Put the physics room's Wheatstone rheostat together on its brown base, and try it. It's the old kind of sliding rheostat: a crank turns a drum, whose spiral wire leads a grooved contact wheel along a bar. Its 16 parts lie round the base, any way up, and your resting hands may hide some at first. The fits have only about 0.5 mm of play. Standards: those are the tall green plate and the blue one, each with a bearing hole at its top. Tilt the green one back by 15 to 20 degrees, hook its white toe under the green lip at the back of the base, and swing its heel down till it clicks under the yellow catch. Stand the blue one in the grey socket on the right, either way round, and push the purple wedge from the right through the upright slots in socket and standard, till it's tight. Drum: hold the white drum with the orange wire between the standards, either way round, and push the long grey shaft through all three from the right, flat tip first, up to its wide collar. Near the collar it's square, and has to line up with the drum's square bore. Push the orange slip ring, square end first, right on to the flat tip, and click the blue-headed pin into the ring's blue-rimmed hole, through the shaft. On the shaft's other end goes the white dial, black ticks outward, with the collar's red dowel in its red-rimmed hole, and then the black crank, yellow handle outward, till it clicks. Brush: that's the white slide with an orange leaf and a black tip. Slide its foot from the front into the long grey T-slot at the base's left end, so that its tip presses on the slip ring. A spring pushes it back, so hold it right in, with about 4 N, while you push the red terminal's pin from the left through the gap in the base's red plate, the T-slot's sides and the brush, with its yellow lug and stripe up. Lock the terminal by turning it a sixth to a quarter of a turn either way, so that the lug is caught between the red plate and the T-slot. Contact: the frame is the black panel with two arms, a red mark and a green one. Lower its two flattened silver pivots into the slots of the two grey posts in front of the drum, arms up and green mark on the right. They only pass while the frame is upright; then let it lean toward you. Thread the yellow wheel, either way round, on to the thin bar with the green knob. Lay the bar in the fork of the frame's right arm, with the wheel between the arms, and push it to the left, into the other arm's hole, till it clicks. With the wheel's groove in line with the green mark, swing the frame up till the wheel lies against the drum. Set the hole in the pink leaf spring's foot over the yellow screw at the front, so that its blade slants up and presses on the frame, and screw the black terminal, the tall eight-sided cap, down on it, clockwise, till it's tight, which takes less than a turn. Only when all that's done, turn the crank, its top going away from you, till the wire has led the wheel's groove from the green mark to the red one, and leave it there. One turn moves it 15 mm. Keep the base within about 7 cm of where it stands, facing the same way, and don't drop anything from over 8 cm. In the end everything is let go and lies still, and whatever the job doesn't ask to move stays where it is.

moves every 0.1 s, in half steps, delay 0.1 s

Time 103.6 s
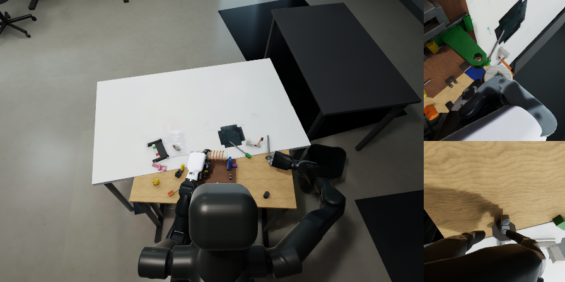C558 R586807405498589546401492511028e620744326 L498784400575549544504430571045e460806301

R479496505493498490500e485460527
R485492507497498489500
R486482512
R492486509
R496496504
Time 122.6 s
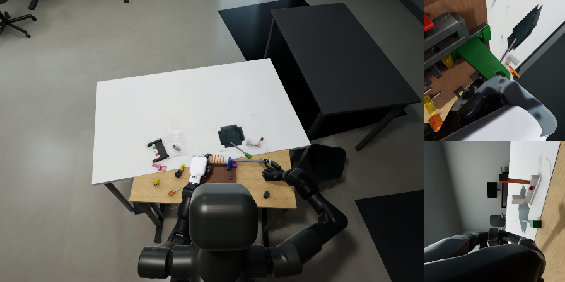C558 R571796400454497589498600502011e623761312 L500796400574551543504432573045e461808297

R486500500
R486500500
R484500502
R483500500
R483500500
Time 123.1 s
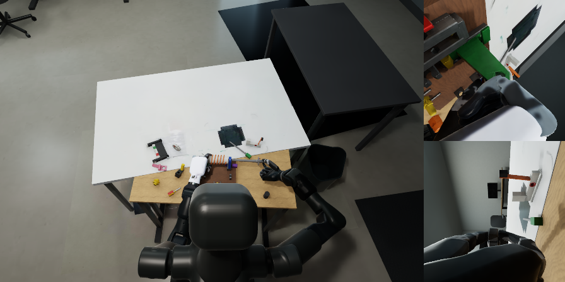C558 R567796400455497589497600502011e622762312 L500796400574551544504432573045e461808297

R483498500
R484498502
R482496502
R482496502
R483496503
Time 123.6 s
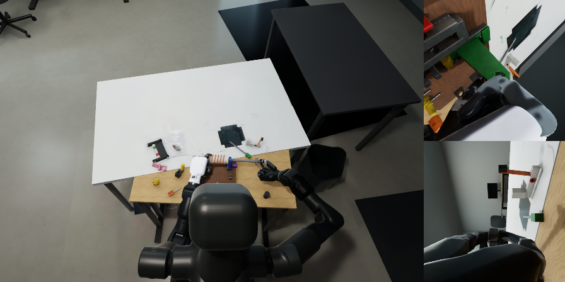C558 R565796400455497589497600502011e621763313 L500796400574551544504431573045e461808297

R483496503
R482496502
R482496502
R482496502
R480496503
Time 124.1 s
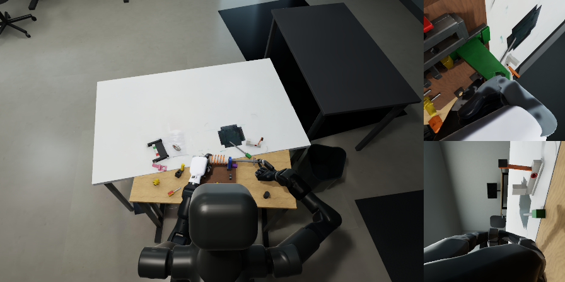C558 R562796400456497590497600502011e619764314 L500796400574551544504431573045e461808297

R482496502
R482496502 Le490500502
R482496502 Le490500502
R483494503
R480494503
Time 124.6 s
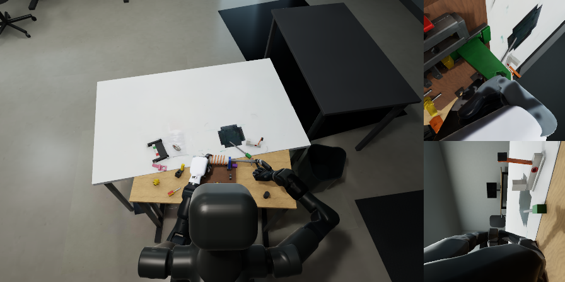C558 R559797400455497589498600502011e618765315 L500796400574552544505431572045e460808297

R479494502
R482496502
R482496502
R482496502
R482494502
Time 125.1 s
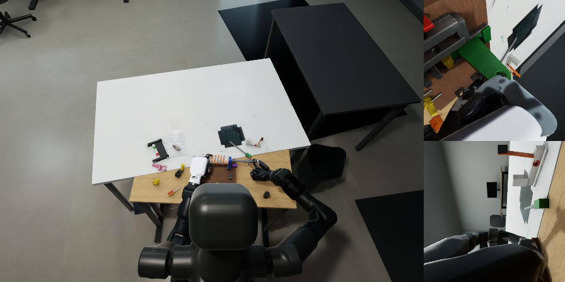C558 R555797400456497590498600502011e616766317 L500796400574551544505431573045e460808297

R480494503
R476494502
R475496501
R477496501
R475496501
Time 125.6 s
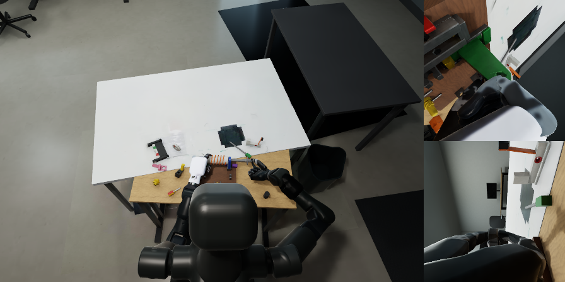C558 R553796401456497590498600502011e614767318 L500796400574551544505432573045e459808297

R477496501
R476496499
R474496498
R476496499
R476496499
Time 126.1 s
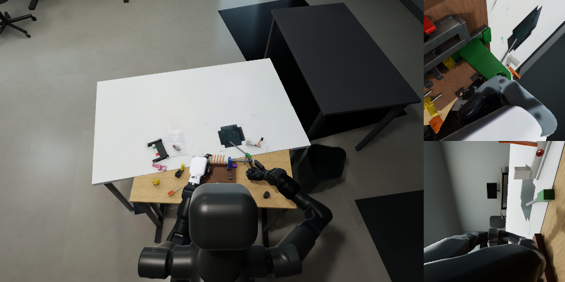C558 R550796401456497590498600502011e613768319 L500796400574551544505432573045e459808297

R475496501
R476496499
R476494499
R476494499
R476494499
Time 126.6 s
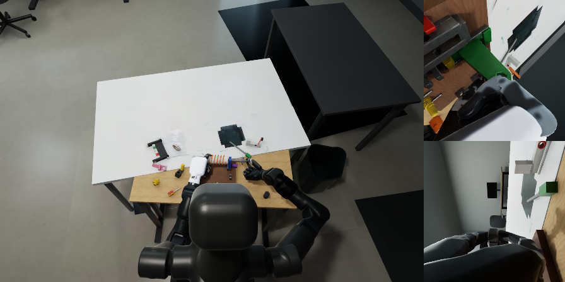C558 R547796401456497590498600502011e611769320 L500796400574552544505432573045e459808297

R476496499
R476496499
R476496499
R476494499e492494514
R477494501e492494514
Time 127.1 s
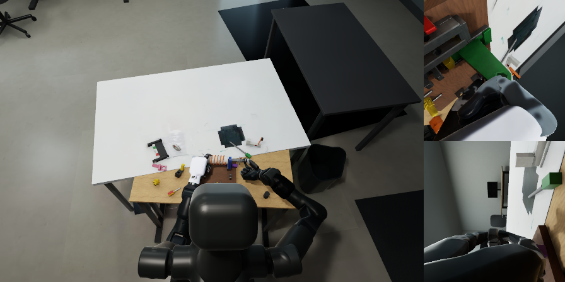C558 R543796401456497590498600503011e609770322 L500796400574552544505432573045e459808297

R479494499
R477496501
R476496499
R476496499
R500500500500500500494
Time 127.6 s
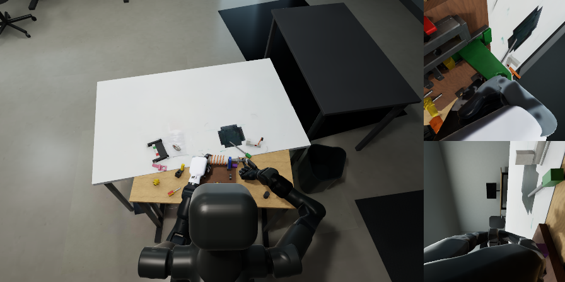C558 R542797402457497590499600502011e607769323 L500796400574552544505432573045e459808297

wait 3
R492500500
R486500500
R483500500
R479498499
R500500500500500500495
hold
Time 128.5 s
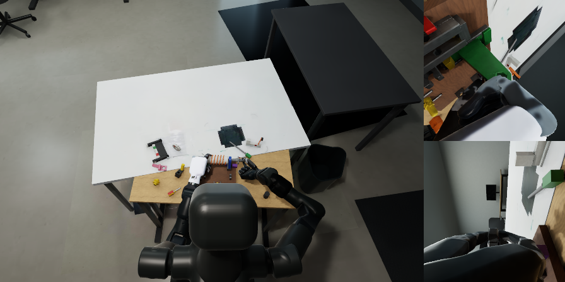C558 R542797402458498591499600502011e607769324 L500796400574552544505432573045e459808297

hold
hold
hold
R497500500492500500495
R496500502483500500495
R494496503480500500495
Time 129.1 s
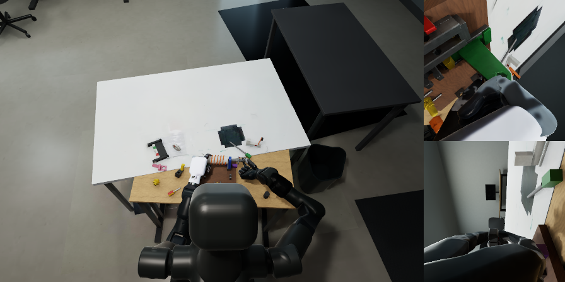C558 R542797402458502591498600497010e607768325 L500796400574552544505432573045e459808297

R492494503480498500495
R489494503480498503495
R487494505482496502495
R486492503497496500495
R483490500511496500495
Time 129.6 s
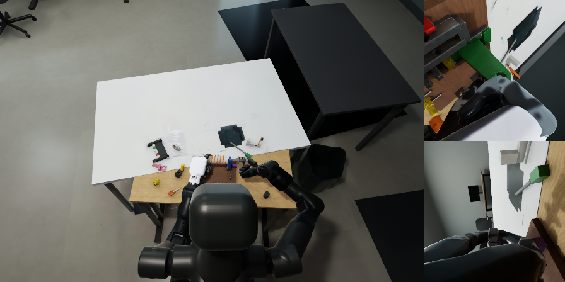C558 R542797402458514590498599483010e606765328 L500796400574551544504432573045e459808297

R483492495520496502495
R481492491521496507495
R478492488521494507495
R477492486521494504495
R478496488520494500495
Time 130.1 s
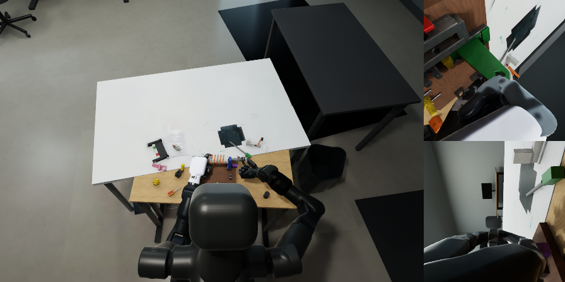C558 R541796403457500590498600499010e607768325 L500795400574551544504431572045e459808297

R483500492520494500495
R483500492520494502495
R481500491520494505495
R480500489518496504495
R477498489517496502495
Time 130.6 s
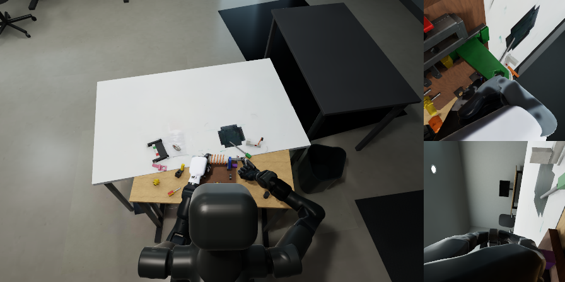C558 R540795403455482588499598519010e607772321 L499795400574551545504431572045e459808297

R474498489502494504495e480530489
R471500489487492505495e479520502
R469500492480492506495
R466498495479490505495
R462494497480488503495
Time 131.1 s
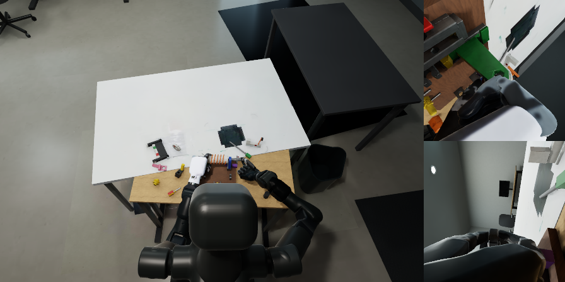C558 R540796403455487589498599513010e605775320 L500795400574551544504431572045e459808297

R459492497480486503495
R460492495489488503495
R460490495497490503495
R459494491500492503495e495494511
R456494488502492504495e497494509
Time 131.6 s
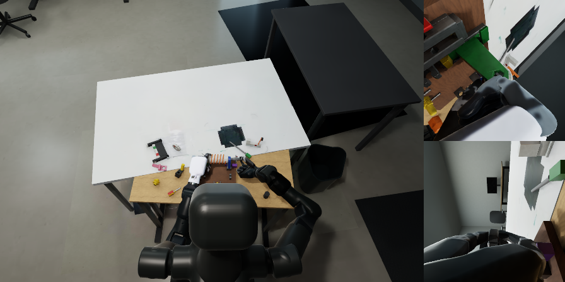C558 R538796404453497588498600503010e604771325 L499795400574551545504431572045e459808297

R500500500500500500495
R500500500500500500495
hold
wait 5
R500500500492500500495
R497500500483500500495
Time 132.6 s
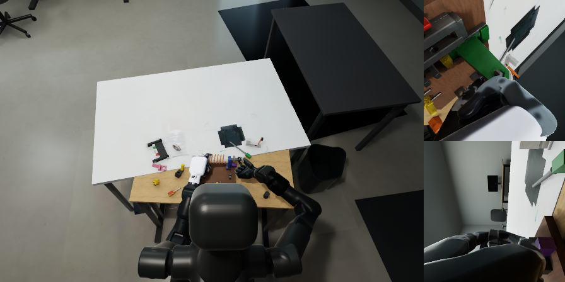C558 R536796403452497588497600502010e604770326 L499795400574551544505431572045e459808298

R496498502480500500495
R494496503480500500495
R493496504480500500495
R492496503482500502495e492472526
R492496503496498502495e499482513
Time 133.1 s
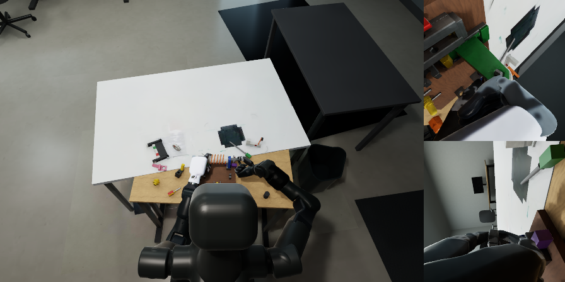C558 R536797403452513587496599484010e603767330 L499795400574551544505431572045e459808298

R493496502511496497495
R490496499518496498495
R490496493521496501495
R490498490521498504495
R490500488520498502495
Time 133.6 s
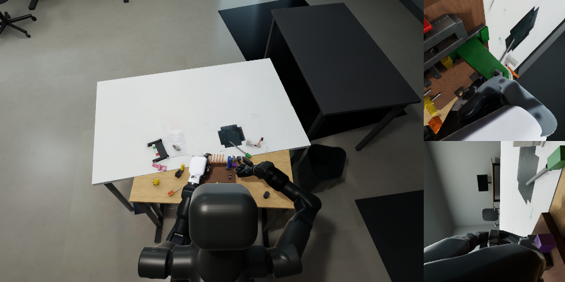C558 R535796404451503587499600496010e603766329 L499795400573551545504431572045e459808298

R491502489518498501495
R490500490520498502495
R490500493520498502495
R488500492520498502495
R487500493518498501495
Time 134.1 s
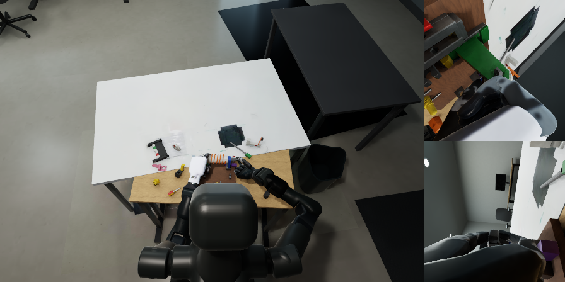C558 R535795404451488586500599514010e604770325 L499795400573551545504431572045e459808298

R486500492517498502495e487538476
R483502492503498503496e483530486
R478508488485496507496
R479502491478494506496
R477502495476492502497
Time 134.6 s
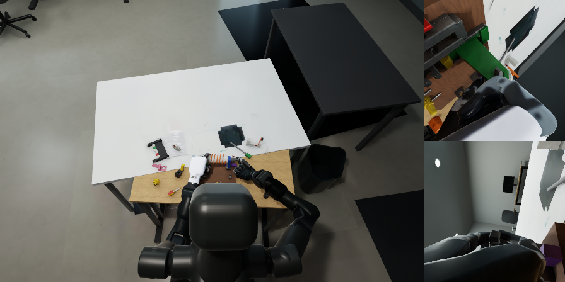C558 R534795404452484586498598518008e603774323 L499795400573551545504431572045e459808298

R476500496477492501497
R473500494479492502497
R473500494487494502497
R469502489496494502497
R466504484497494503497
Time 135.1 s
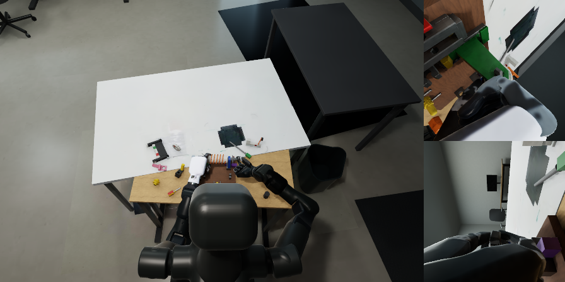C558 R534795404452497587499600503008e602771327 L499795400573551545504431572045e459808298

R464506480499494504497
R500500500500500500497
hold
R496500499
R494500497
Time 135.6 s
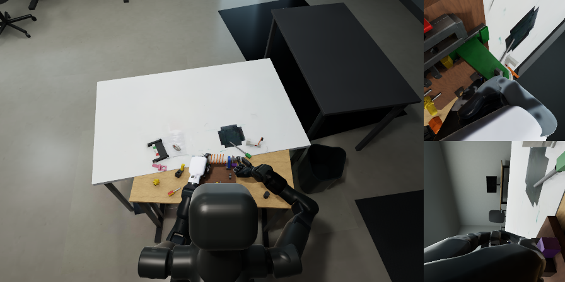C558 R534795404453497588499600503008e602771327 L499795400573551545504431572045e459808298

R494500497
R494500497
R494500497
R496500499
R496500499
R496500499
R496500499
R496500499
R497500497 L500500500500500500523
R496500499 L500500500500500500523
R496500499 L500500500500500500517
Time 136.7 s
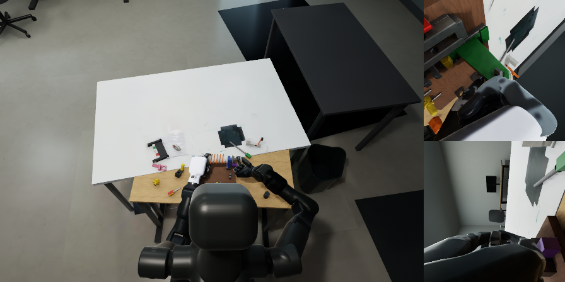C558 R534795404452497588499600503008e602771327 L499795400573551544505431572050e459808298

L496496502501500499506
L496496502
L496496502
L496496502
L496498502
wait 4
R500502500492500500497
R500502500483502500497
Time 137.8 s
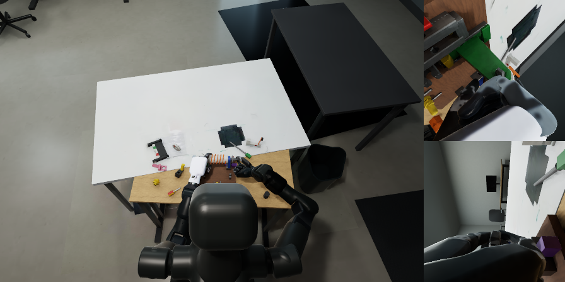C558 R533795404452498588499600502008e601770328 L500796400574551544505431572057e459808298

R502500504480502500497
R507498510480504498497
R510498512480504498497e499462527
R512496514483504498497e502460527
R514494514498502496497
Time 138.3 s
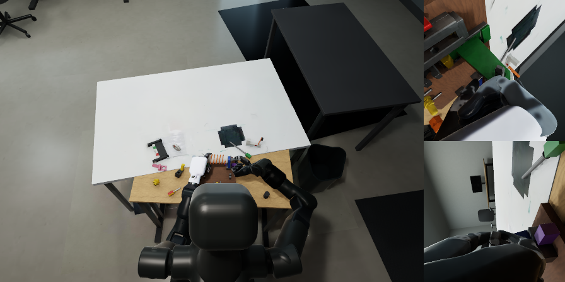C558 R532796404451513586497599483008e600767332 L500796400574551544505431572057e459808298

R513494512514502497497
R513498510521502498497
R511500505523502502497
R513502501521504504497
R514504497520504502497
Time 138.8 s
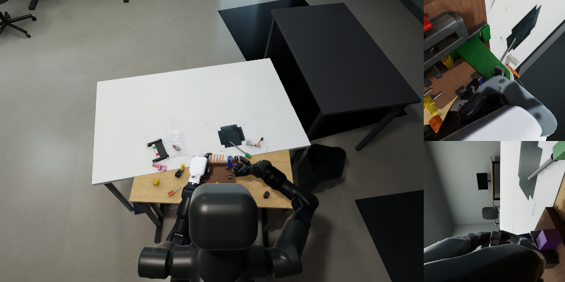C558 R532796405450503587498600495008e601766331 L500796400574551544505431572057e459808298

R513504495520504500497
R513504498521504498497
R511504500521504498497
R510506501521504498497
R509506503518504501497
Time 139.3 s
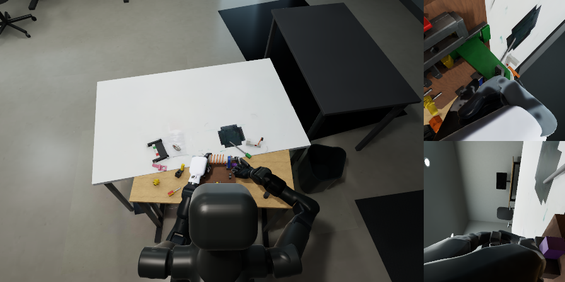C558 R532795404450487586498599514008e602771327 L500796400574551544505431572057e459808298

R507506501517502502497e494538472
R507508501503500503497e492528482
R504514498486500503498
R507510501479502499498
R507506504480500495498
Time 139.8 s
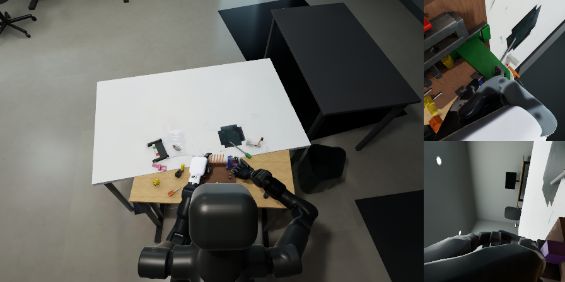C558 R532795405450484585496599516007e601774324 L500796400574551544505431572057e459808298

R507504507480500495498
R507504507479500496498
R506504506487500499498
R507502504
R509506503
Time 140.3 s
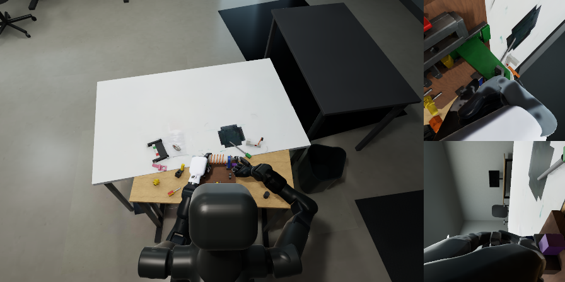C558 R532795405449495586497600504007e601771328 L500796400574551544505431572057e459808298

R511506503
R500500500500500500498
hold
hold
hold
R504502501
R504502501
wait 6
R506502497513494498498
R508502494524488498498
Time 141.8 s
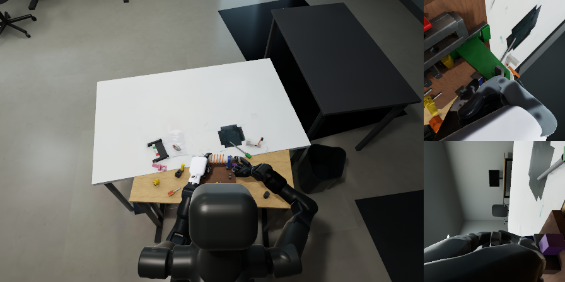C558 R531795405447493585497600507007e601771327 L500796400574551544505431572058e459808298

R508502491530484498498
R508504491530484495498
R508504494528484494498
R508506494528484494498
R510506496530486492498
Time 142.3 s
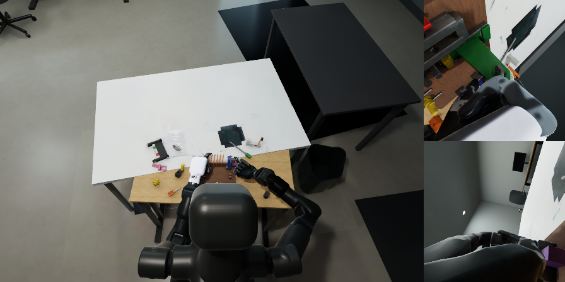C558 R531794404435474571497594533007e604772324 L500796400574551544505431572058e459808298

R510508496530486492498
R510508496528486491498
R510508496528486488498
R508508497528488488499
R510508498528488488499
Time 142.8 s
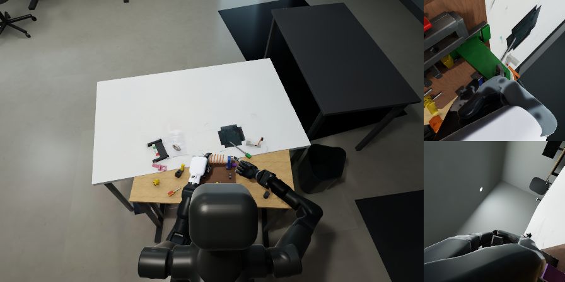C558 R531793403425463554498584554005e606772322 L500796400574551544505431572058e459808298

R510510498528488488500e510486504
R511510497529490487500e509486505
R513512498531490482500
R513510498529490484500
R513512501529492484500
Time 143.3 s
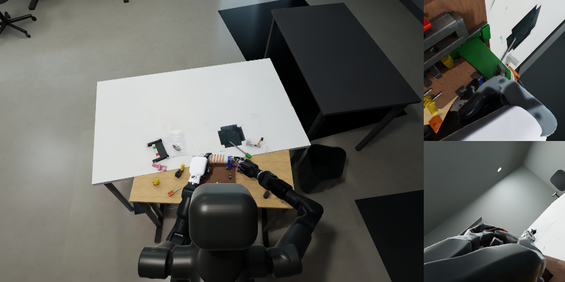C558 R530793403416459534497567575001e606771324 L500796400574551544505431572058e459808298

R513512501529494484500
R511512500528494482500
R511512500529494481500
R513512501529496481500
R513514501529496481500
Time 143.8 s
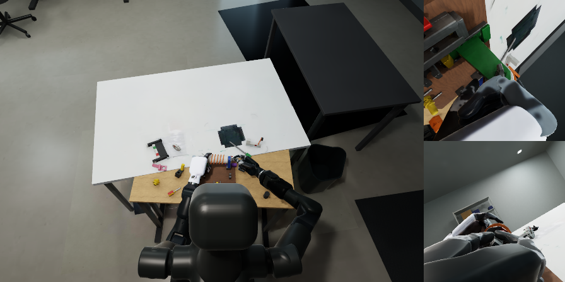C558 R530793402408464515498543590001e605771324 L500796400574551544505431572058e459808298

R513514501529496481500
R514514502529498481500e493516490
R514514502529500481500e493522487
R513516501528502482500
R516516501528502482500
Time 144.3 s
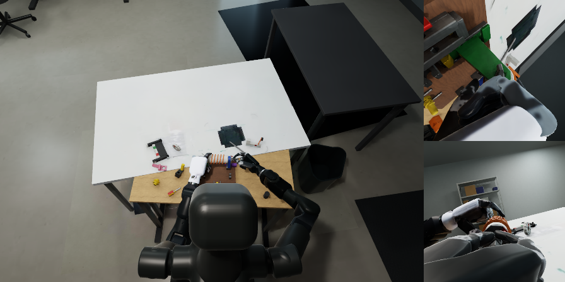C558 R529793402403476502498517598001e603773324 L500796400574551544505431572058e459808298

R514516500529502481500
R514516500531502479500e491524483
R513518501528502480500e490530479
R517518502525506482500
R517518502528508482500
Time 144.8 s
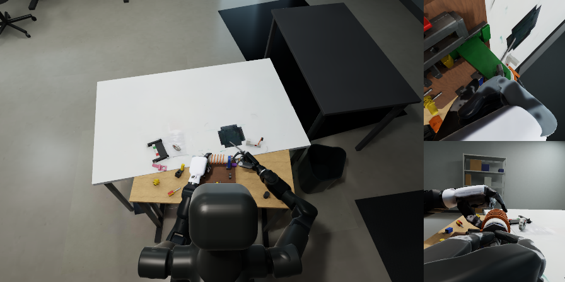C558 R529793402401491497497493600001e601776323 L500796400574551544505431572058e459808298

R516518501517506488500e495518485
R516518501503504494500e497516486
R517520502497504497500
R517518502497504497500
R518518504498504496500
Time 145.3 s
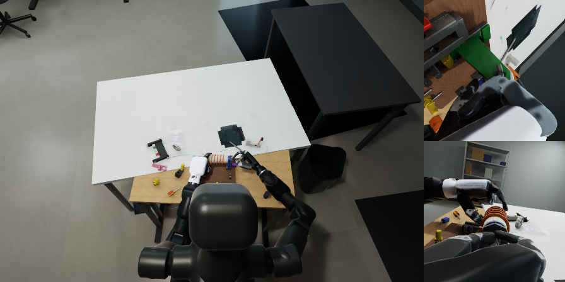C558 R529793402400495497498483598001e600778322 L500796400574551544505431572058e459808298

R517518502498504496500
R518518504498506496500
R517518502498506496500
R517518500
R516518501
R513516501
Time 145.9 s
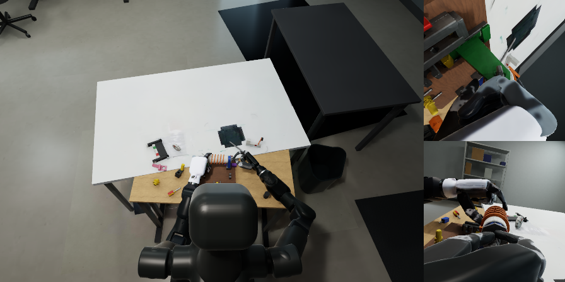C558 R529793402400496497498482598001e600778321 L500796400574551544505431572058e459808298

R511516500
R510512501497502497534
R510506504497502497534
R509502503499502499522
R503492503500500500506e493516490
R502480504e488518489
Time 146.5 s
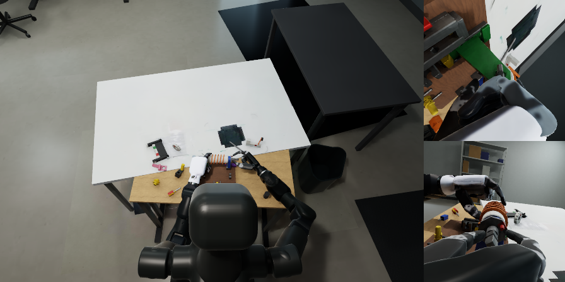C558 R531796402400498499499485599028e600779321 L500796400574551544505431572058e459808298

R502476504503500506500
R497484500490502510500
R501490501476506513500
R504492498471506513500
R506492500469506512500
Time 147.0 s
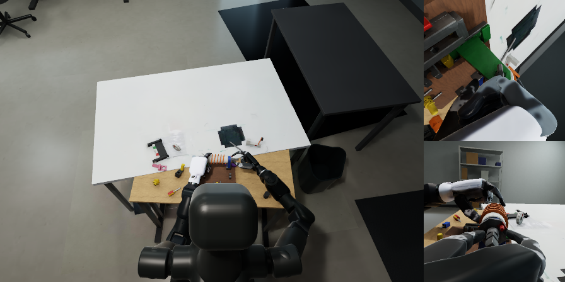C558 R529795402400493500500498600028e599781319 L500796400574551544505431572058e459808298

R510492504469508512500e505502491
R509490503471508513500e506502494
R507490501471508513500
R506492500469506512500
R509490503471506513500
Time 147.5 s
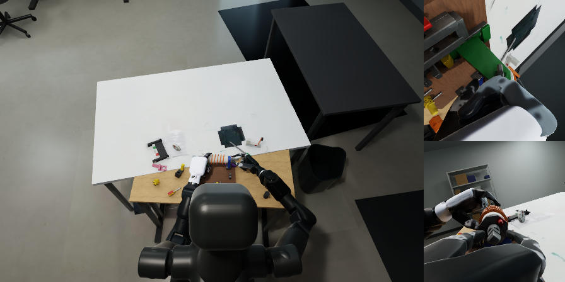C558 R530797401402483510504532595029e601780319 L500796400574551544505431572058e459808298

R509488505472508512500
R507490507471508511500e519472515
R506488506469508512500e522466521
R510486510473506508500
R510484510475506509500
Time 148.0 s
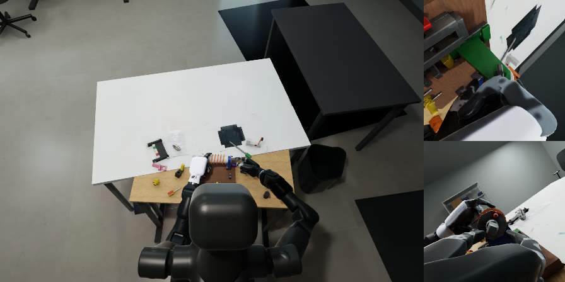C558 R531798401405478521505557582029e603777320 L500796400574551544505431572058e459808298

R507488510472508512500
R507490510469508512500e518456525
R510490510470506508500e522448529
R514490514473508505500
R515484517489506503500
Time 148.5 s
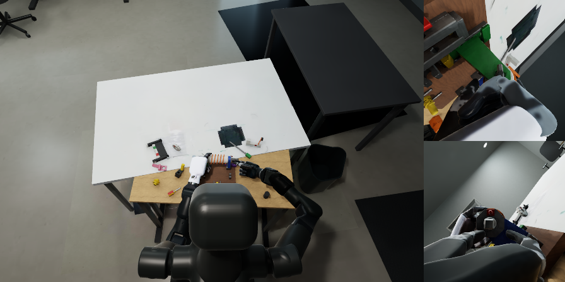C558 R531799400409476533501580560029e605771324 L500796400574551544505431572058e459808298

R510484512
R506490508
R504492507
R504490507
R504490507
R504492507
R503494503
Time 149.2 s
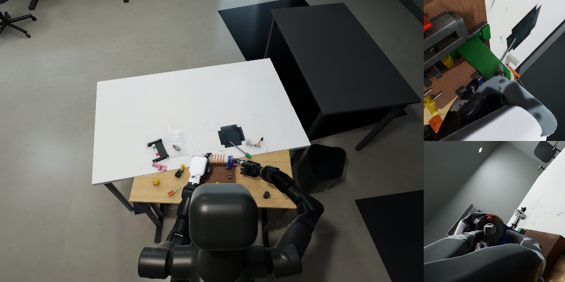C558 R532798402409477535501581558029e606769326 L500796400574551544505431572058e459808298

R501496501
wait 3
R499496501
R496494502
R496492502
R493490502499502501500e509472514
R496492502499502501469e509472514
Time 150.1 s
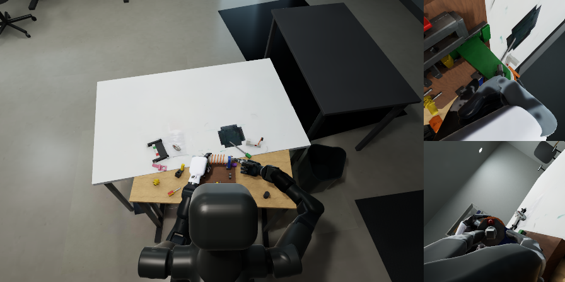C558 R532797402410476536501582558029e606768326 L500796400574551544505431572058e459808298

R500494500503498497469
R501496501501500499489
R501500501500500500494
R501498501500500500494
R501500501501500499494
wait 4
R499500501513498495494
R499500501525494494494
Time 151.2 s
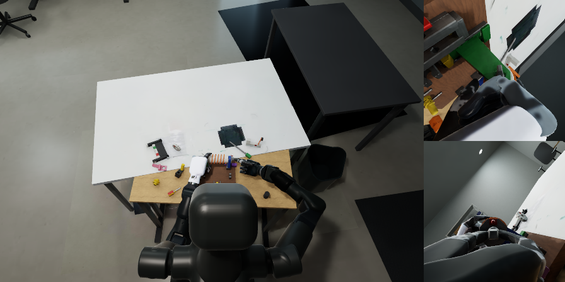C558 R532796402409476535502580559011e607765327 L500796400574551544505431572058e459808298

R497502497528492494494
R498506496527492492494e504490504
R498506496528494491494e503488506
R500500500531492491494
R500500500531492491494
